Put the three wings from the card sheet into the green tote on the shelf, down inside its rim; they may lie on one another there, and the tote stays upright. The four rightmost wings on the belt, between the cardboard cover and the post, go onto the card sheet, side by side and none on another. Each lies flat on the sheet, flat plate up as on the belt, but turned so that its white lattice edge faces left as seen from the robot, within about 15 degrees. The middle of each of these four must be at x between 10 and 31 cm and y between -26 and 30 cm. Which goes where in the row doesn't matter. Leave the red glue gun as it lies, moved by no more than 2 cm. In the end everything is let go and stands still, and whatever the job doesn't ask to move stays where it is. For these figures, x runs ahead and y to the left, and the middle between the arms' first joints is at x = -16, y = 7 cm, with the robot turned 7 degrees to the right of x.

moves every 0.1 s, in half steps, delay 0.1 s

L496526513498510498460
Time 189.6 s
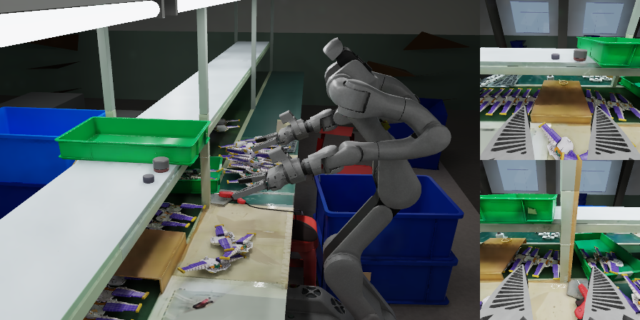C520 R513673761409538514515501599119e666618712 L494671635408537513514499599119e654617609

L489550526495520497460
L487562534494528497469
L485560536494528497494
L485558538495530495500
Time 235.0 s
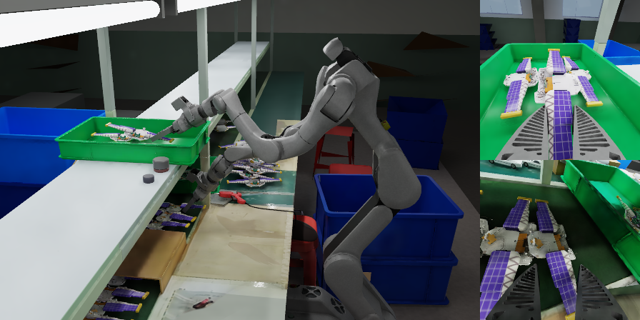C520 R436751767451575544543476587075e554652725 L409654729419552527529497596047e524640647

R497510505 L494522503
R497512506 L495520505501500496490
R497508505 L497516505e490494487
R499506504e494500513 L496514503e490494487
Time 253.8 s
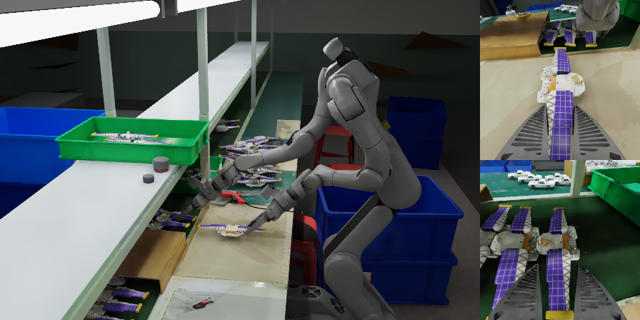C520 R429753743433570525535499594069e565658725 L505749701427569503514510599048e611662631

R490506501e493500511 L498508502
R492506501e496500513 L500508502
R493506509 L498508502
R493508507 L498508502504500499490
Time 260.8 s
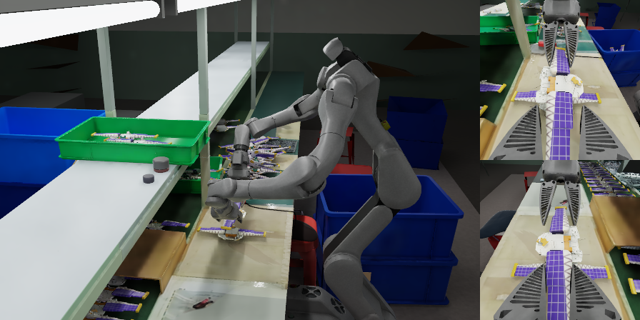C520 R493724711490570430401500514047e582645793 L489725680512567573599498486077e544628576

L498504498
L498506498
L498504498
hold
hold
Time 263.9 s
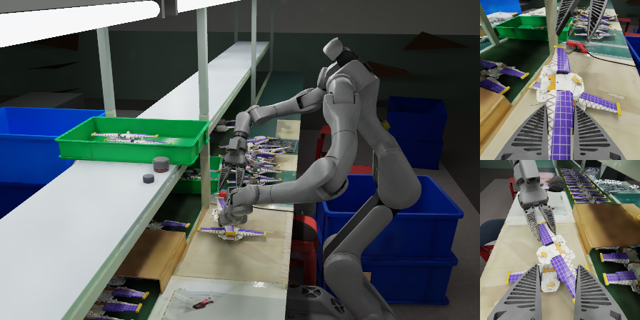C520 R483710718475569432405498532069e584641797 L487730678479564573597502526048e559627569

R446528502496534499500 L531526490503462495490
R447532497496536499500 L531522490502460498490
R447536499496536499500 L533520489501460496490
R451538497496536499500 L535518491503460495490e571524500
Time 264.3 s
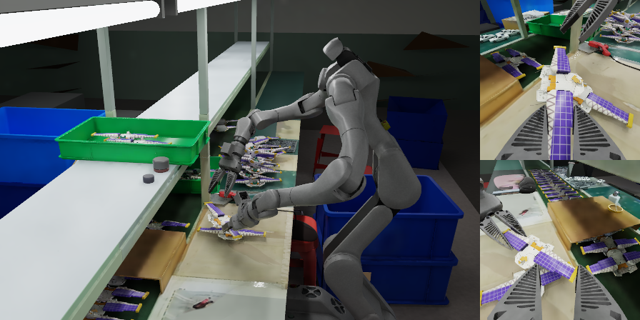C520 R470715718459567438416499555069e586646793 L489733676459563565585502552048e570628567

R449538499496536499500 L531516490503460495490e574530508
R451540497495536497500 L535516491503460495490
R449540497496536499500e503548433 L531512490503460495490
R449540497496536499500e502548427 L529510488503460495490
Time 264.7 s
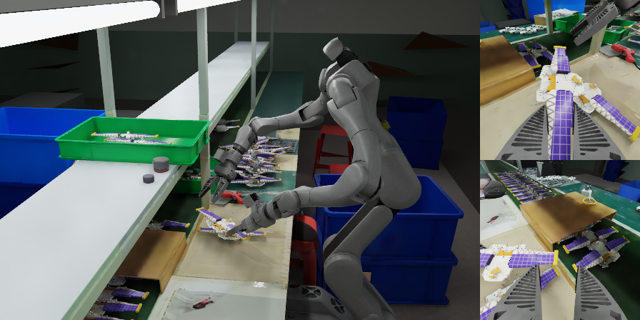C520 R457722719442565451435500576069e586655781 L493735672440563550565501576048e584635569

R453542494495536497500 L529508488501460494490
R453540496495536497500 L529510492501460494490
R453536496496536499500 L527512494503460494490
R455536496498536498500 L526516496501460492490
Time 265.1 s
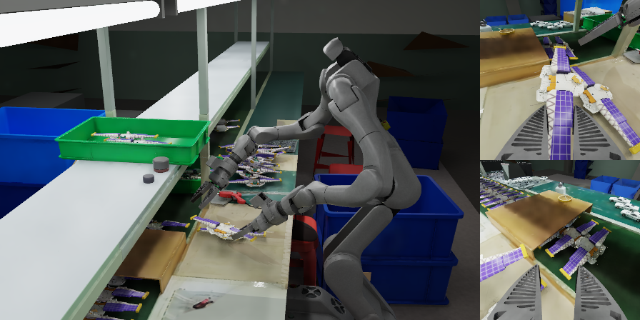C520 R447728720433565464454502589069e585661768 L496737670431564534544499590048e595641576

R457536496497536496500 L524518499501460492490
R457534498497538496500 L517520508501466492490e550548572
R455530498497538496500 L516528510501472490490e538544571
R457526496497536496500 L514526510501478490490
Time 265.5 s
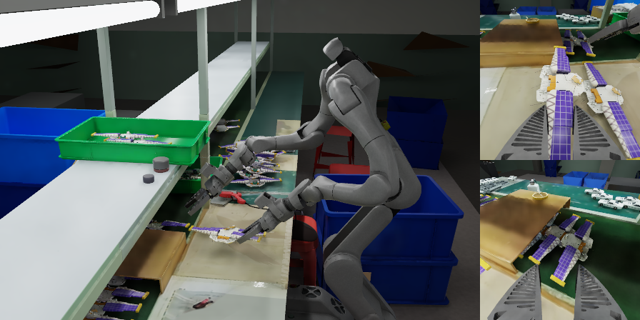C520 R439736721427566482479504598069e581665752 L500741670429569517521497598048e603650586

R457520496498534498500 L505516509499484494490
R471508496498522500500 L501508506500492498490
R475506497500518498500 L499504504
R475510508502522498500
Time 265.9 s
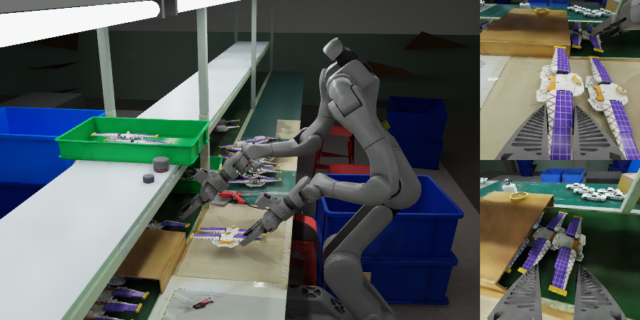C520 R433740721426567495497505600069e577664739 L501743671430571512514497599048e606653593

R474508500500522498500
R482504499498514500500
R484502500500512500500
R487504506502512498500
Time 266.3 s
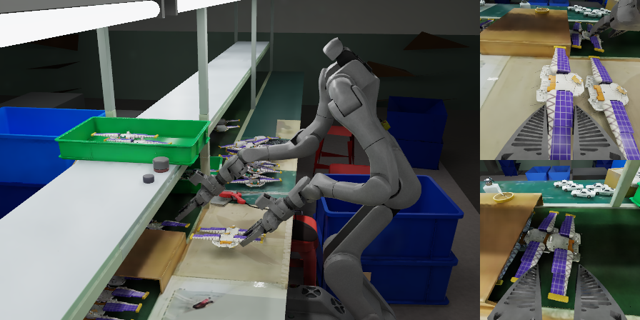C520 R430742721427568503509505599069e572662732 L501743671430571512514497599048e606654593

R486504502500512498500
R486502504500512500500
R488502504500510500500 Le511500507
R488502502500510500500 Le511500507
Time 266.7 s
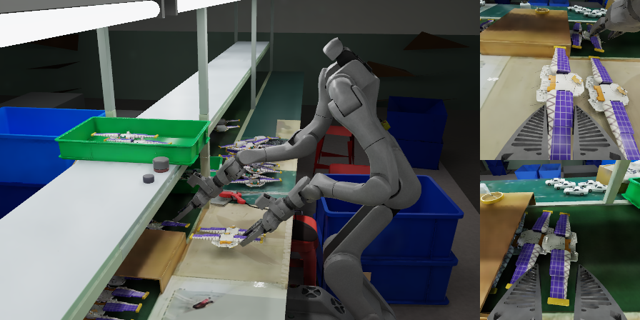C520 R428743721428569508516506598069e569660728 L500743671430570512514497599048e606654593

R488502504502510500500 L506502499
R492498501 L504502499
R494496503
R497496506
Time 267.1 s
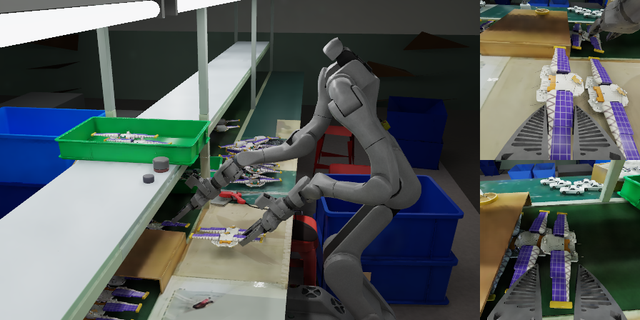C520 R427744721429570511520505598069e567659725 L501743671430570512514497599048e607654594

R499498506
R499498506
R499498506
R499498504
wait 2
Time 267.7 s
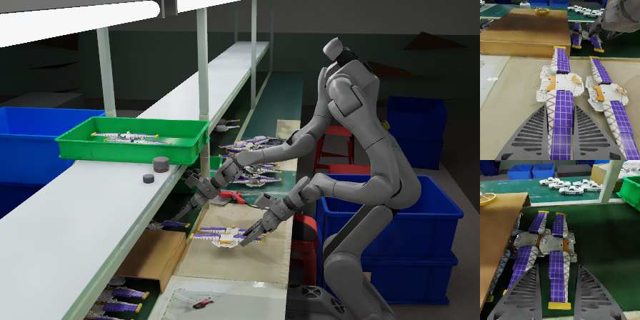C520 R427743722429569512521505598069e566659725 L501743671430571512514497599048e607654594

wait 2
R494516501 L500514500
R488530502 L500526500
R486532498 L500528500
R485522496 L496520503502500502490
R489518493 L496516503
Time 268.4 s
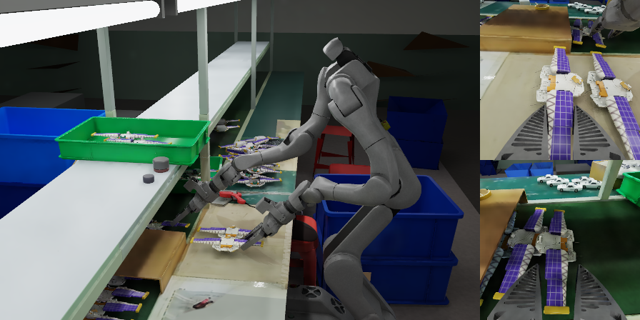C520 R425749723429569513522504598069e563657725 L501748670430571512514497599048e607654595

R491514493 L496512503
R493512493 L496510503
R493510495 L496508503
R493510495 L496506503
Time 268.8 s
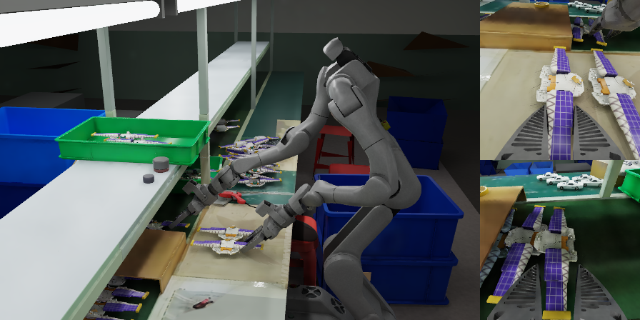C520 R423752723429569513522504598069e560655724 L501751670430571512514497599048e606655595

R493508495 L496506503502500502490
R493508493 L496506503
R495506493 L496504503
R497502492e495500509 L496502503
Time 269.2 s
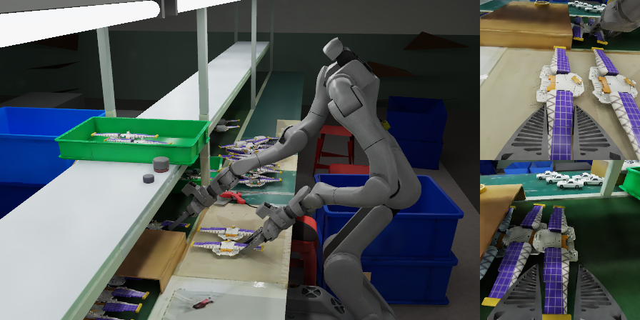C520 R423754723429569513522504598069e559654724 L501752670430570513514496599048e606655595

R499500494e499502510 L496498503
R499500508 L498498502
L498498502
L498498502
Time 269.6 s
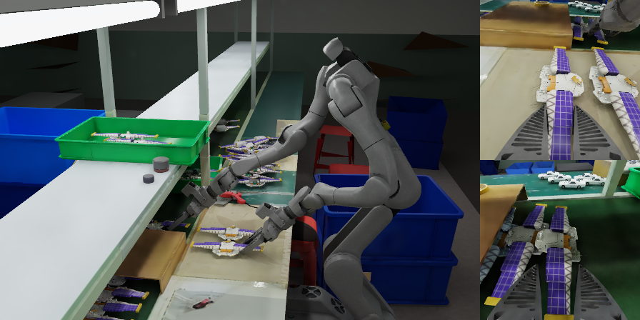C520 R422754722429569512521505598069e558655725 L501752670430570513514496599048e606655595

hold
hold
R500502498500498498460 L498500500500500502528
R500502498500498498460 L498500500500500502528
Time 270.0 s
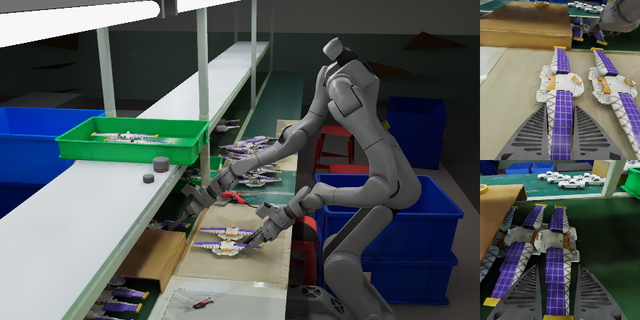C520 R422753723429569512521505598052e558654725 L501752671429570513514496599048e606655595

R502502498500498500460 L500502500500500500526
R502502498500500500460 L500502500500500500505
R502502498500500500460
R502502498500500500460
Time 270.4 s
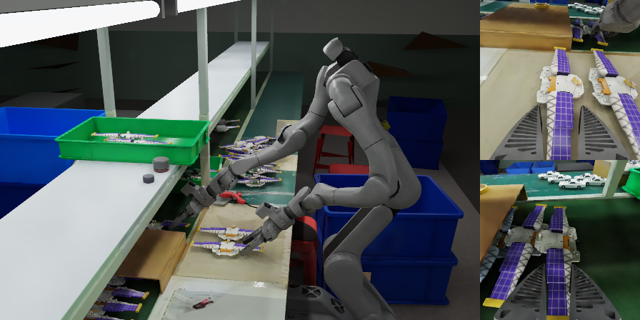C520 R422753723429569512520504598046e558655725 L501752671429569513514496599073e606655595

hold
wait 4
R507464505 L514456496500500500506
R510428513 L527414492500500500506
R527428516500490500490 L525416492500512500500
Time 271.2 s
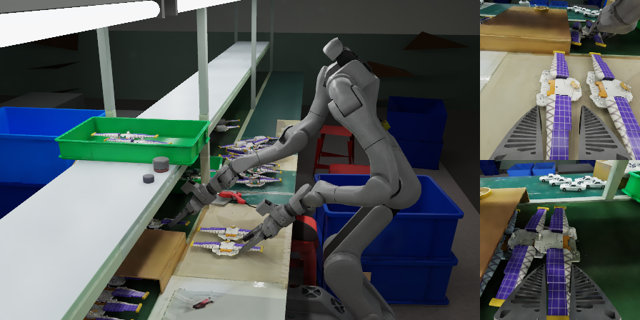C520 R422746722428569511520505598046e562657728 L502743670428568513514496599077e607652592

R540444513500478502490 L516438500502524498500
R552466509503468504490 L499456506500532500500
R555480504505462503490 L491468511500536502500
R559492502504462501490 L486478512502538500500
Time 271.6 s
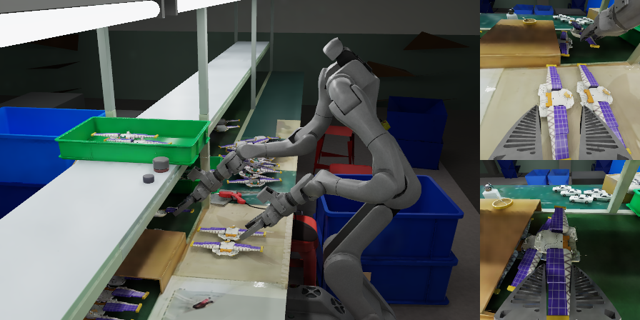C520 R431736722425566494496504600046e574663743 L501732672433567531537494593077e603643579

R557494502504462501490 L481480511500540500500
R556498498504460501490 L477482511500540502500e445462455
R557498500504460501490 L477484511500538502500e444464463
R557494502504462501490 L479486507500538500500
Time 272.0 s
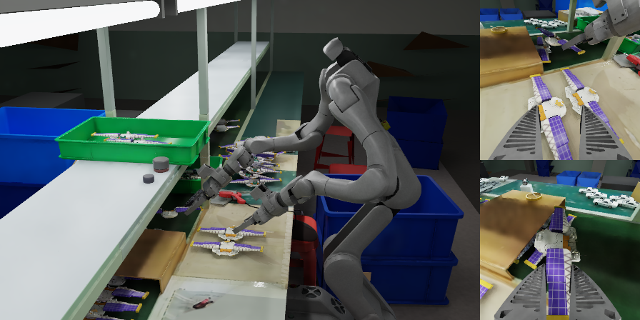C520 R441735719428566477472503596046e581664757 L497729675441566547558494581077e593636571

R555492502505462503490 L475486506500538500500
R557492500505462503490 L472484502498538500500
R557490502504462501490e519476564 L470478502498536500500
R557488502506462501490 L470474500500536500500
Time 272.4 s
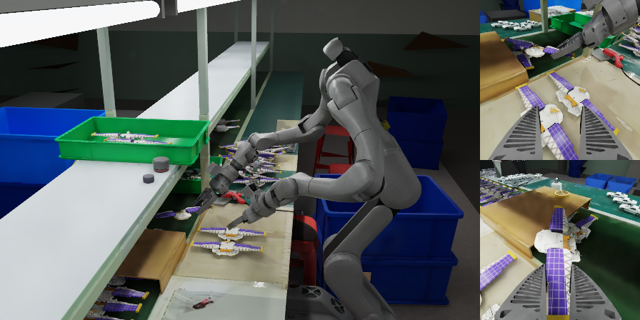C520 R453733717436565459447501585046e586660772 L494726677457567561578493563077e580629566

R557488500506462501490 L469472498500536500500
R558488498504462501490 L469470496500536500500
R553480501505462503490 L471466496498536500500
R555478500506460503490 L469464492498536502500
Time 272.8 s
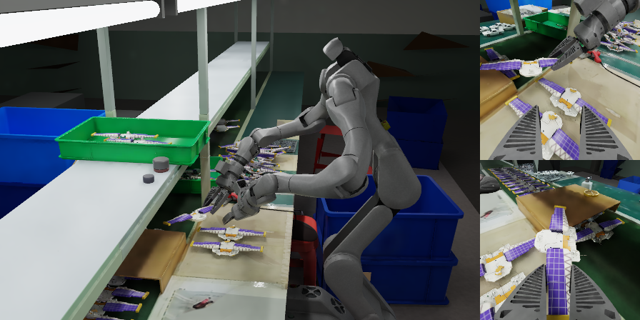C520 R466731715450566445426500567046e588654782 L492721677476567570591491540077e567623565

R555478500506460503490 L468460490498536502500
R553478501505462503490 L468460488500536502500
R555478500504462501490 L468458490500536502500
R555478502506462501490 L471462492500536502500
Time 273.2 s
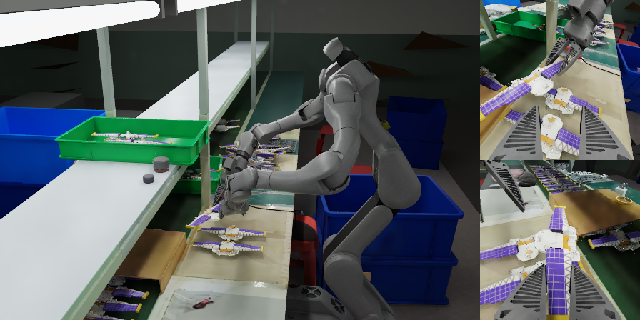C520 R481728713469568434409498541046e587648790 L490715675499568574599490511077e554621568

R553476503506462503490 L473464496501536504500
R555476500505462503490 L478484503500534502500
R554478498505462503490e489490510 L483502510500530502500
R529486504502476502490e492496503 L484500514502518502500
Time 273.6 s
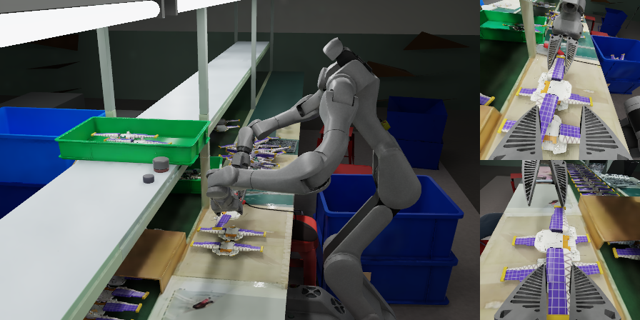C520 R493725712485570430402497518046e585645793 L489715674515568571599489489077e546623572

R505490503500492502490 L488510518502506502500
R492494503 L498528516e483500510
R496496501 L502532516e483498508
R496496503 L489516510
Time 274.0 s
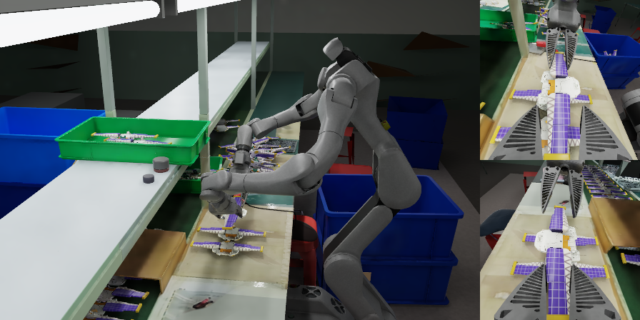C520 R494724712487570429401496514046e585645794 L490720677518568571598489486077e541625576

R494496503 L491512509
R496496501 L498514512
R496498501 L499514508
L499510506e490492501
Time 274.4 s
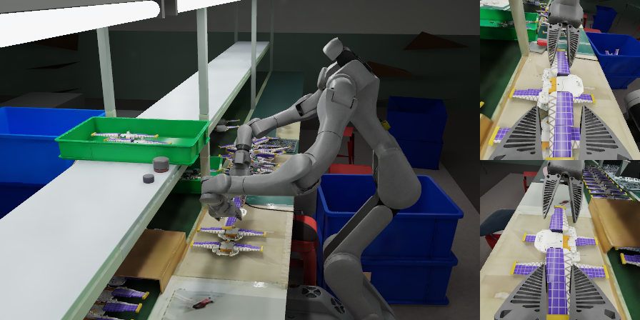C520 R493724712487570429401496514046e585645794 L489722678517568571598489486077e540625577

L499510506e488490502
L488502504
L491504505
L497504506
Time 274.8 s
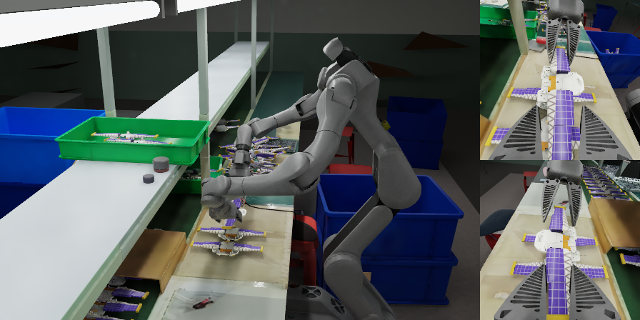C520 R493724712487570429401496514046e584645794 L490725679517568571598490486077e539625577

L497502506
L497500505
L496500503
L496500503
L496500503
hold
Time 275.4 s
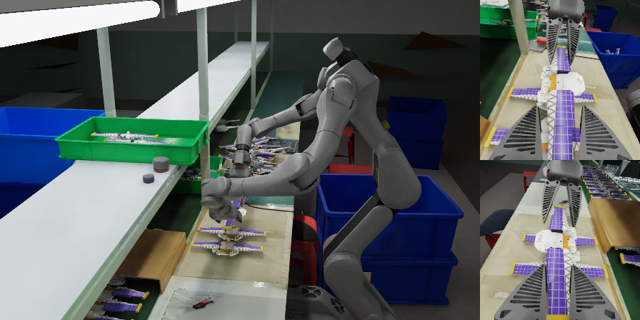C520 R493724712487570429401496514046e584645794 L489725679517568571599490486077e538625578

hold
hold
L504496501500498500460
L506494501500498500460
L508496497500498500460
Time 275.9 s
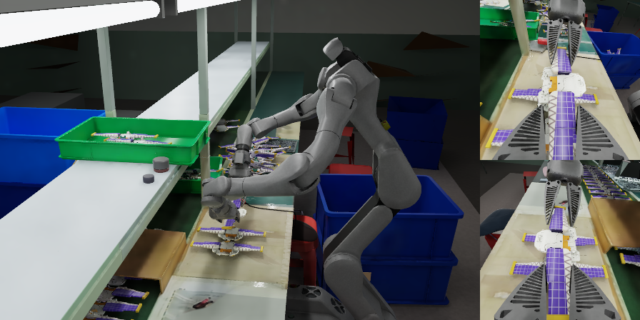C520 R493724712487570430401495514046e584645794 L490725680516568571599490487048e539625577

L504498497500500500460
L502500500500500498460
L502500500500500498460
hold
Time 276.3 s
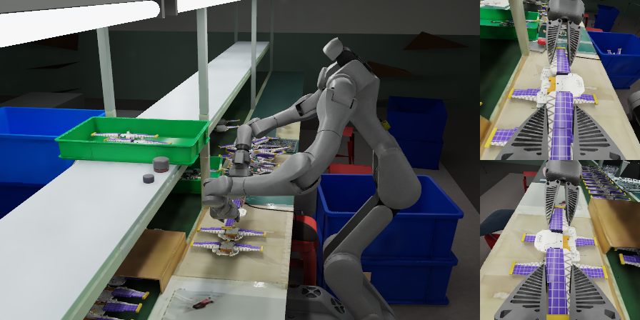C520 R493724712487570429401495514046e584645794 L490725680516568572599490487048e539625577

hold
R502500500500500500530
R502500500500500500530
R500500500500500500528
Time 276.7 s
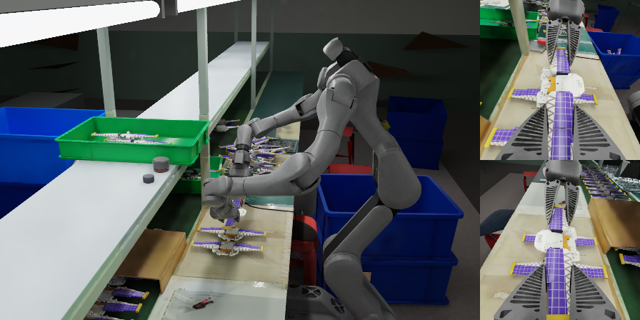C520 R493724712487570429401495514069e584645794 L490725679516568571599490487048e539625577

R500500500500500500506
hold
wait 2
R503472510 L499504492502490502490
R507442519 L498510484503482504490
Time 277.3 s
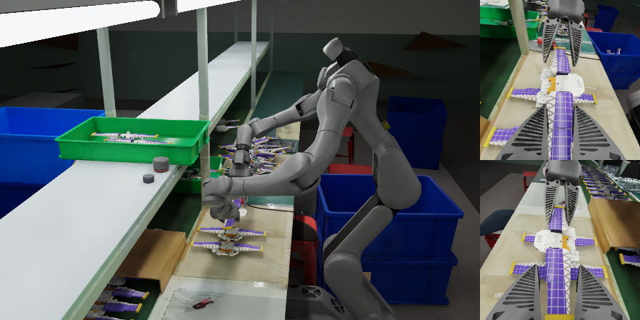C520 R492722713486570429401495514074e585644795 L489724679514567572599491490048e541624576

R511432523 L505522477500478502490
R493452519499512496500 L508524473500474500490
R468466515497524496500 L509526466500468500490
R450492503493532495500 L513528462500466500490
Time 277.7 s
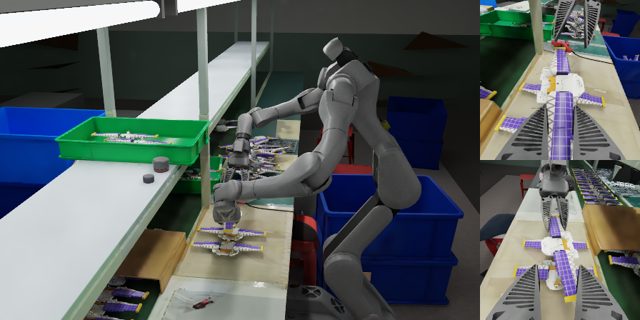C520 R489710717481569430403496523074e586640798 L487726675498566575599493509048e548622571

R445512494491534495500 L517528461498466500490
R442524488491534495500 L519524463498468500490
R442530488491534495500 L521524463500468500490
R443532486491534495500 L519522463500468502490e550486481
